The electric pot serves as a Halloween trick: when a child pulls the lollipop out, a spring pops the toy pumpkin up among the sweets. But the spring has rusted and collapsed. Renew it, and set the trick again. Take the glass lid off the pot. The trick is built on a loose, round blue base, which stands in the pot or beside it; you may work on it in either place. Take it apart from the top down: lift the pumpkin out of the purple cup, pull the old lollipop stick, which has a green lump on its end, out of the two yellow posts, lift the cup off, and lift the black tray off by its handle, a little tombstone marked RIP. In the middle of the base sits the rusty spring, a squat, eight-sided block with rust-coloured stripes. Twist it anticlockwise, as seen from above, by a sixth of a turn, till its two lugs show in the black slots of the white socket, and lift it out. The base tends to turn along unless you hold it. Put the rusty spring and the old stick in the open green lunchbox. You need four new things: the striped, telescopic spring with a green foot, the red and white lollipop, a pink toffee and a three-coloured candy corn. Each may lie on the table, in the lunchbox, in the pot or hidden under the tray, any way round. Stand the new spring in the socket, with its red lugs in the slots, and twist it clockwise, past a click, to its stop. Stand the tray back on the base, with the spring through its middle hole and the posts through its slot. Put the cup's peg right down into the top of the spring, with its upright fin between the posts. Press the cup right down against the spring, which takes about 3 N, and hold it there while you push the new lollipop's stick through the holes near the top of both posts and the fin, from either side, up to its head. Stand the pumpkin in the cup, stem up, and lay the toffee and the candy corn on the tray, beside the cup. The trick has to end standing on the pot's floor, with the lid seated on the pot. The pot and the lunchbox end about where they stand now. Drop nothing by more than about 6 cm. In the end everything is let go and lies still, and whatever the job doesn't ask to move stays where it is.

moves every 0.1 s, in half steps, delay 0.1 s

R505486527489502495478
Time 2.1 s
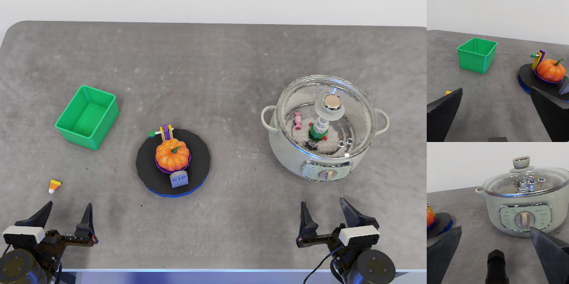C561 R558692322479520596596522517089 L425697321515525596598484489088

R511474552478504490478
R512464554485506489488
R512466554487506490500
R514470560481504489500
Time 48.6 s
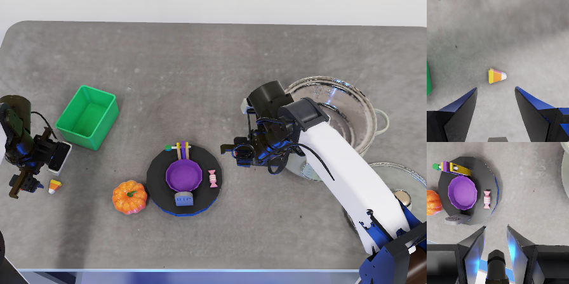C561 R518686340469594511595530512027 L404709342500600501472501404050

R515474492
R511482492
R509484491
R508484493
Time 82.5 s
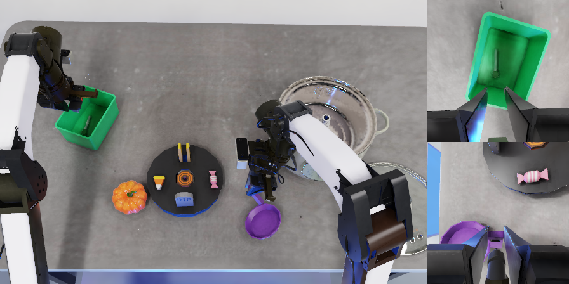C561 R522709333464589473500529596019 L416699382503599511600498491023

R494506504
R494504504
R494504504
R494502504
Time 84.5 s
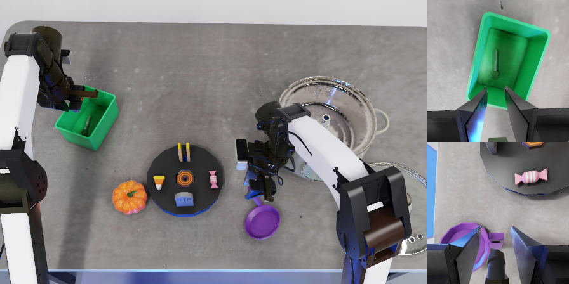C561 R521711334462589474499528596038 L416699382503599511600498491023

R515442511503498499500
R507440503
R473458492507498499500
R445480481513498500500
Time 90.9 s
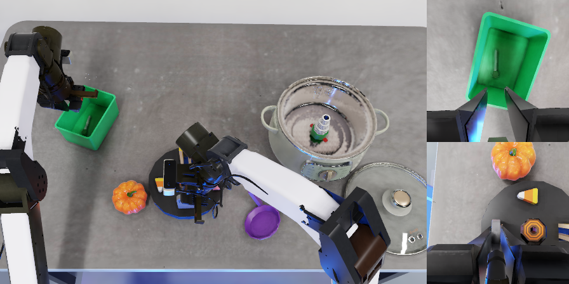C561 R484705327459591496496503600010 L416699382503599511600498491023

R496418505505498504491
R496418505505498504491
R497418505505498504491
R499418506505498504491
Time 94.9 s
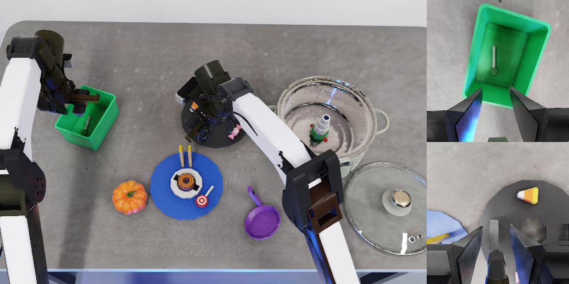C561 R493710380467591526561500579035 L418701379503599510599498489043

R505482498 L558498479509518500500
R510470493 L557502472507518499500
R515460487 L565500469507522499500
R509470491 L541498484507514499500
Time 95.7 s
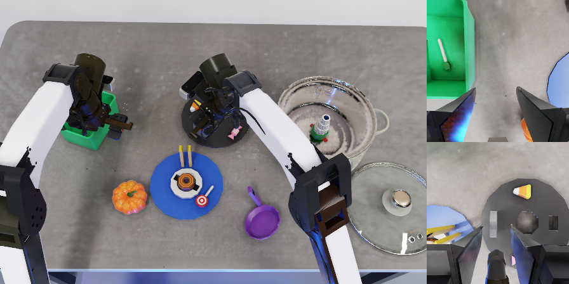C561 R496702378467591526562500579035 L439702367506599514595498467053

R518464484 L538500480504510500500
R526452477 L548502472505514498500
R532436473 L568502463505520498500
R520458481 L544498481505512498500
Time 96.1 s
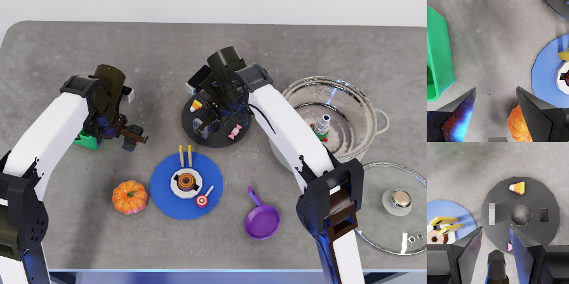C561 R500694375467591527562499578035 L449703361508599514591499458053

R519462478 L542498480505510498500
R526452472 L550500473506512496500
R536434470 L568502463506518496500
R523454480 L542498480504510497500
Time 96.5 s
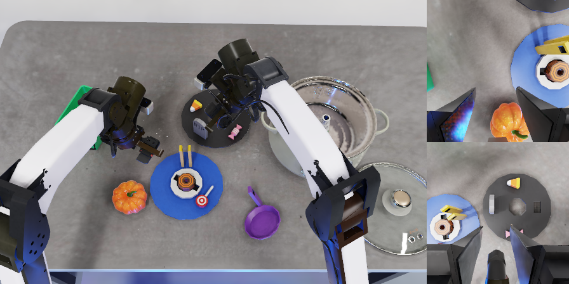C561 R505685372467591527562499578035 L458704356510598515586499450053

R522462477 L541498479504510497500
R526454472 L550500473505514498500
R531440470 L563502465506518496500
R522454477 L543500478505512498500
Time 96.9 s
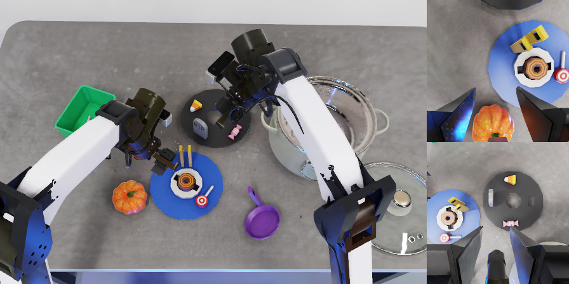C561 R510676369467591527562499578035 L468705350512598516581499442053

R508482484 L534498485504508497500
R501498489 L531498486504508497500
R499500493 L530498483504508497500
R498498495 L526498488504506497500
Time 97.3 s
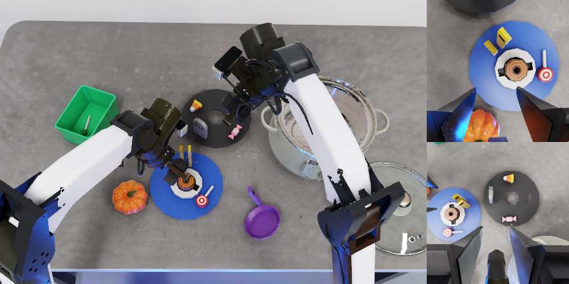C561 R512672367467591527562499578035 L475706346514598516577499436053

R498496495 L522496490504504497500
R498498495 L517496492503504499500
R500500496 L514496493
L513498495503504499500
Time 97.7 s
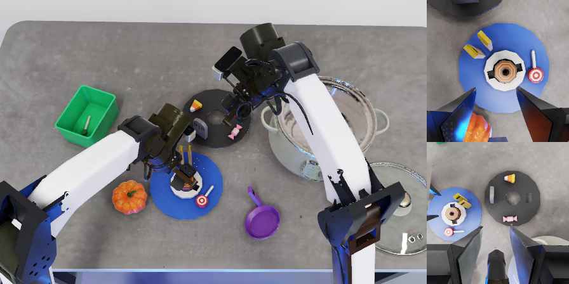C561 R512672367467591526562500579035 L479706344516597516574499433053

R499496497 L514498493
L514498493504504497500
L508498497
L504496502
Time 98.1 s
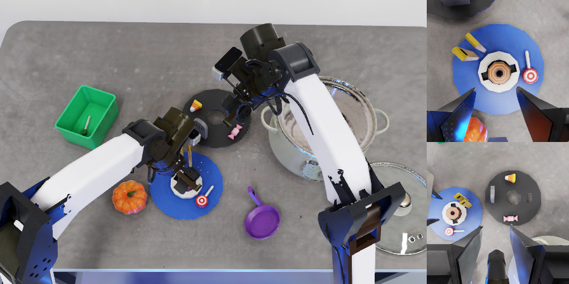C561 R512672367467591526561500579035 L481707342516597516573499432053

L501494503
L502494501
L502494501
hold
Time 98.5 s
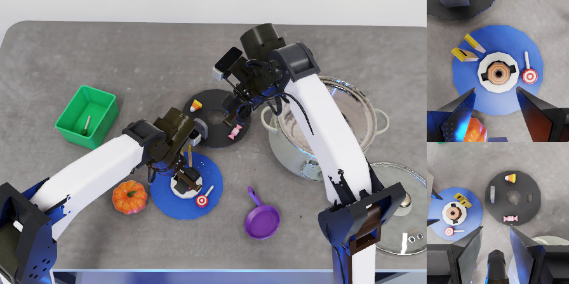C561 R512672367467591526561500579035 L481706342517597517573499431053

hold
hold
hold
R514500474500500500465
R529500447500500500465
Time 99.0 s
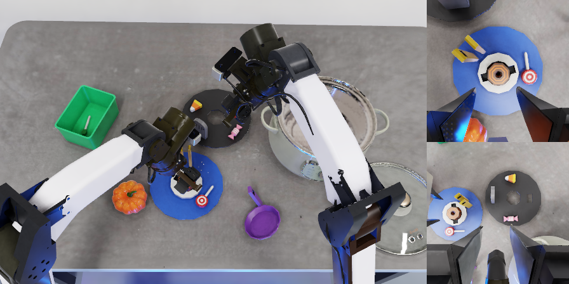C561 R513672366467591526561500579028 L481706342517597517573499431053

R526494453504500502480
R527496455
R533502449
R536500442
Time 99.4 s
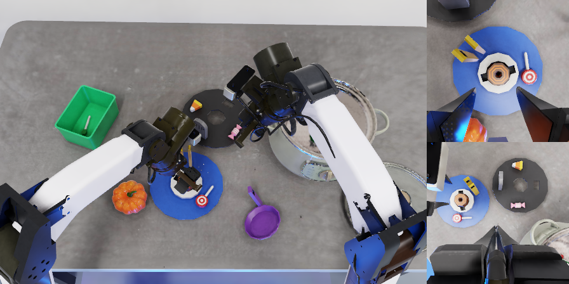C561 R518672354467591525561500579000 L482706342517597517573499431053

R534498441
R534500441
R534498441
R521498437503500504500
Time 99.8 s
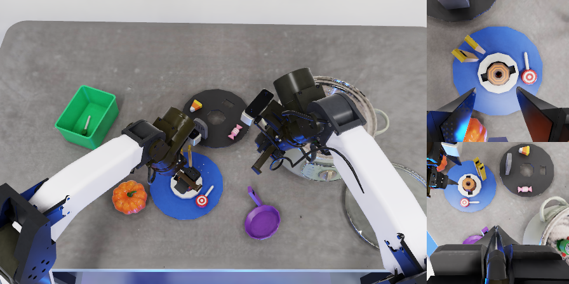C561 R525672341467591526561500579000 L482706342517597517573499431053

R505500432506500507500
R497500454506502505500
R467498480510504511500
R439502494516506518500
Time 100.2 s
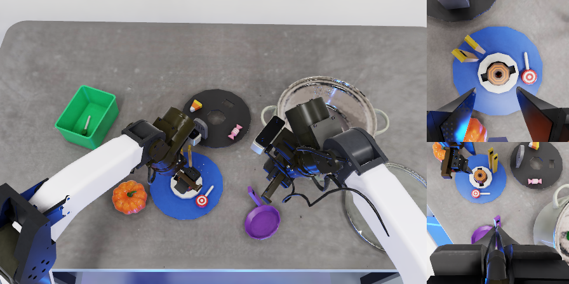C561 R526672330463589528561500580000 L482706342517597517573499431053

R437500497517506521500
R440510505519508522500
R440526510520508523500
R444528511519508520500
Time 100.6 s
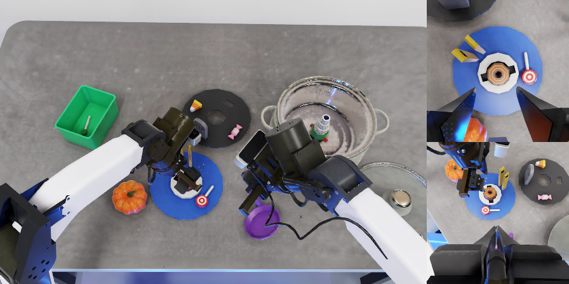C561 R514675327453581536561501579000 L482706342517597517573499431053

R452532513521508521500
R457544513523508522500
R459548512522508524500
R460544515522508524500
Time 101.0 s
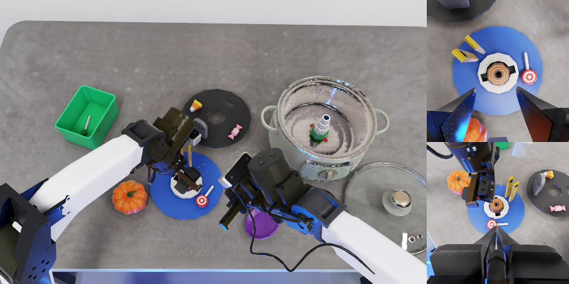C561 R505686327445571545563500578000 L482706342517597517573499431053

R461544513522508524500
R463548514522508524500
R463548514522508524500 L505516504
R463546514522508524500 L508530506
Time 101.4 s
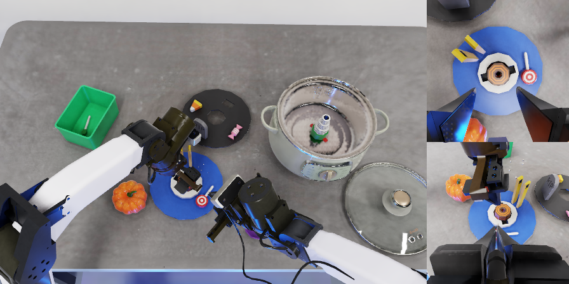C561 R498699327438559553565500576000 L482706342517597517573499431053

R464544512522508524500 L512540508
R465544513523508526500 L512544508
R468542512523508526500 L511544510
R477520511519508522500 L507532508
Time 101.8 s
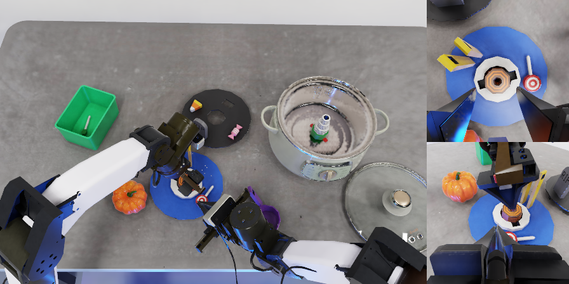C561 R492712327434546559566499575000 L483713343517597517572499431053

R488514512511506514500 L506528507
R496522509506504507500 L506528507
R500528504 L505526504
R500522504 L503518504
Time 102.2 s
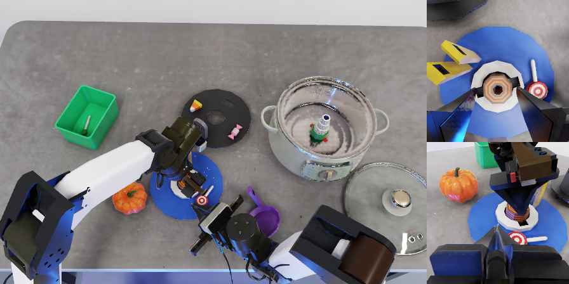C561 R489718328432538562567500574000 L485718345517597517572499431053

R500520504 L501512503
R503518504 L499512502
R504514502 L499510502
R505512503 L499508502
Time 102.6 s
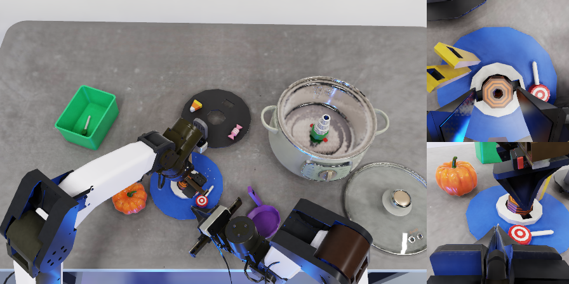C561 R488722328432538563567500574000 L485719345518597518572499431053

R505514503 L500508500
R505514504 L500506500499500502460
R505516503 L498506499499500502460
R508516502 L497506501499500502460
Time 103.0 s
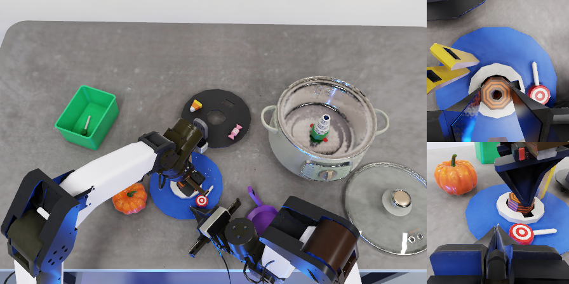C561 R488724328431535563568500574000 L485720345518597517572499431040

R509514500 L497506501499500502461
R512516499498504495500 L497504501499500502461
R512516499498504495500 L497504501
R510514498498504495500 L497504501
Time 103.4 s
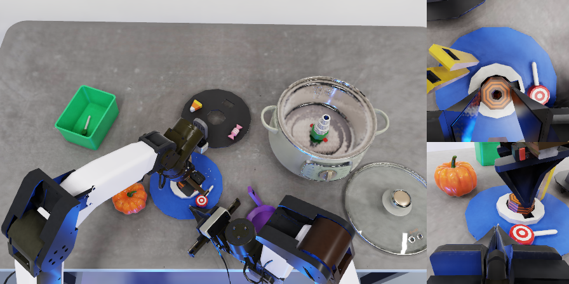C561 R487724328431534564568500574000 L485720345517597517572499431040

R512516499496502494500 L497504501
R510514498495502496500 L497504501
R509514500 L497504501
R509514500 L497504501
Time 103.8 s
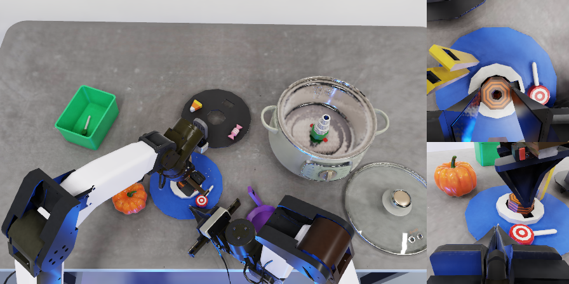C561 R488724328431534564568500573000 L485720345517597517572499431040

R507512499 L497504501
R507512499 L497504501500482500490
R507512499 L497504501498468499490
R507510499 L497504501499458502490
R507512499 L496504498499454502490
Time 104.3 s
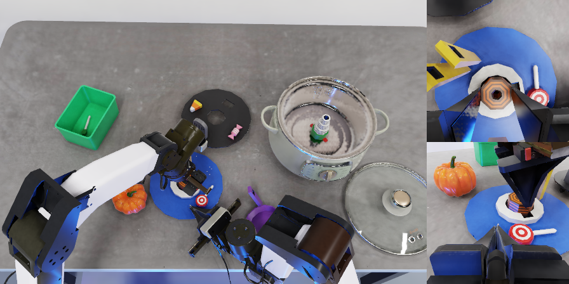C561 R488724329431534564568501573000 L485720345516597519579499439040

R505512498 L496504500498454499490
R504510497 L496504500498454499490
R505510498 L496504498498454499490
R505512498 L497504496497454501490
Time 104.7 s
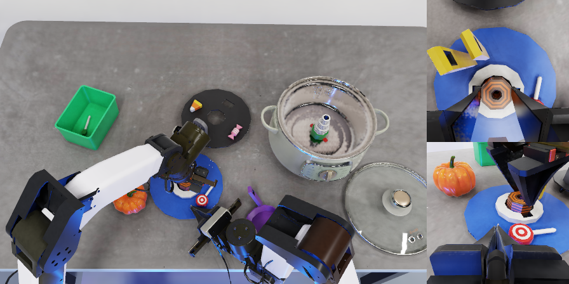C561 R488724329431534564568501573000 L485720345510597523593499463040

R505512498 L496504498497454501490
R505512498 L497504496498454499490
R504512497 L497504496498454499490
R504510497 L496504498498456499490
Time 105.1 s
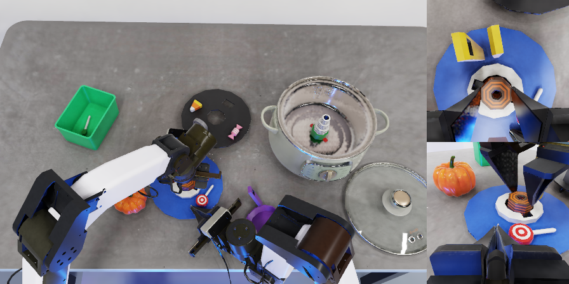C561 R488724329431534564568501573000 L485720345503597524600499490040

R505510498 L496504498498456499490
R505512498 L496504498498454499490
R504512497 L499504497498454499490
R504512497 L499504497498454499490
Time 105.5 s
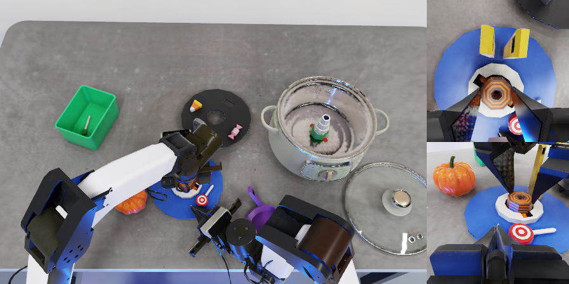C561 R488724329431534564568501573000 L485720345496597523599500517040

R505512498 L499504497500470500490
R505510498 L499504497500486500490
R504510497 L499504497
R504512497 L501504498
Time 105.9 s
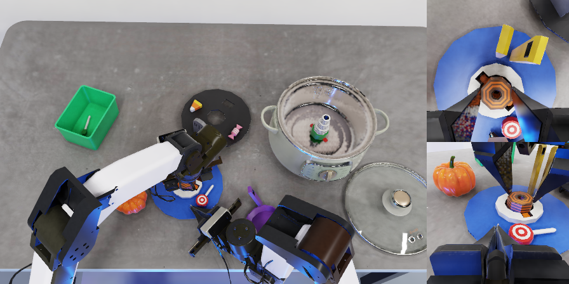C561 R488724329431534564568501573000 L485720345492597523595500532040

R505512498 L501504498
R505512498 L501504498
R504510497 L499504497
R504510497 L501504498
R505512498 L501478498
R504512497 L499454497
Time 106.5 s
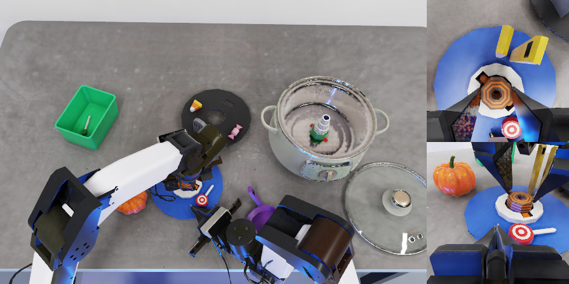C561 R488724329431534564568501573000 L485720345492597523595500533040

R504512497 L479436501498494499490
R504512497 L462428506499490497490
R504510497 L463448505500490500490
R505510498 L455458506500488500490
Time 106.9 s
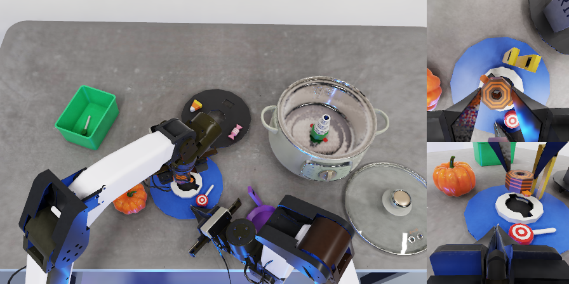C561 R488724329431534564568501573000 L481710347492597522593500537040

R505512498 L446458508500482500490
R504512497 L431450516500478500490
R504512497 L456464508500486500490
R504512497 L455472508500486500490
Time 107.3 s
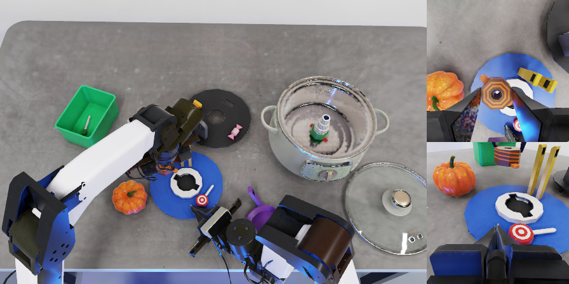C561 R488724329431534564568501573000 L472704349489597520589500546040

R504510497 L442474511500484500490
R504512497 L424468516502478501490
R504512497 L451476506500486500490
R505510498 L452486509499488502490
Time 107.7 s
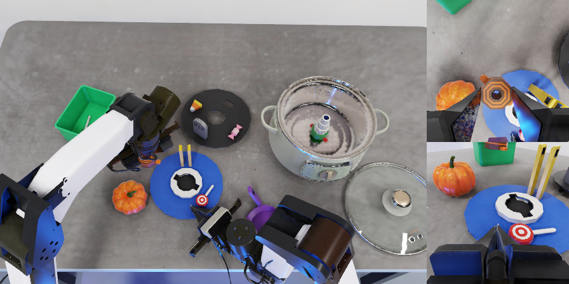C561 R488724329431534564568501573000 L461700352487597519583500556040

R504512497 L441490517500486500490
R504512497 L425490524502480501490
R505510498 L454490514502488501490
R504494497 L461490522500490500490
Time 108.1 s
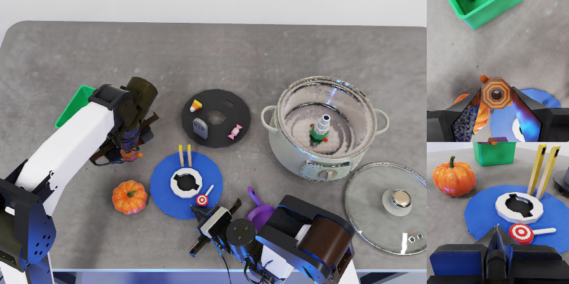C561 R488724329431534564568501573000 L450700356485597517576500565040

R504480497 L453490535500486500490
R501466498 L435492545500480500490
R495466502 L460494523500488500490
R489448504506498507540 L466492526500488500490
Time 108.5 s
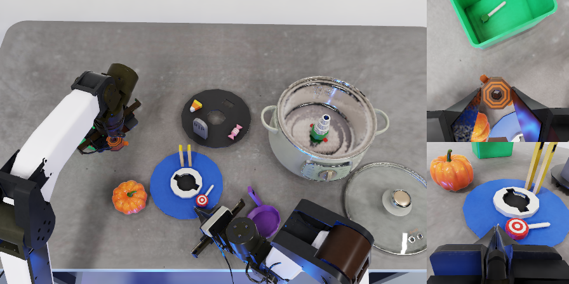C561 R491724327434541563569499572000 L441700363483597516569500572040

R484426506507498508540 L462492540500486500490
R483414508507498510533 L445494552499480502490
R485438504505498509513 L465494528497488501490
R486432502499498502500 L466494526497488501490
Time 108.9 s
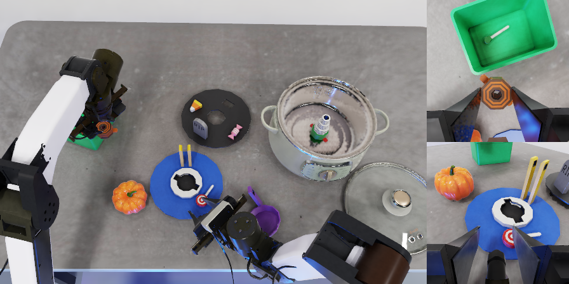C561 R491716328435542563569499572043 L434700371482597515562499579040

R486412502496500498500 L460492539500484500490
R485396504495502497500 L446494550500480500490
R489436499 L464496525497486501490
R498436504494500499500 L472498518500486500490
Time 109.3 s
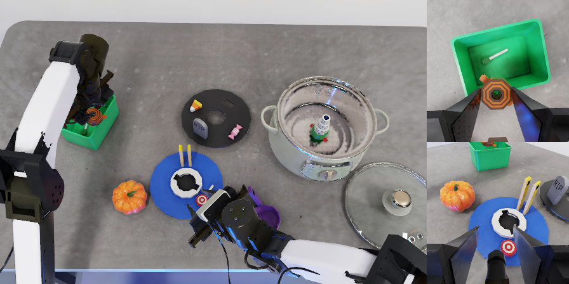C561 R491705328439549562571498571044 L426700380481597514554499584040

R504418511491500496500 L468496527503482499490
R505398518492500498500 L457498535506478501490
R526426521489500495500 L465516523502486501490
R542446528487500494500 L477528516502494501490
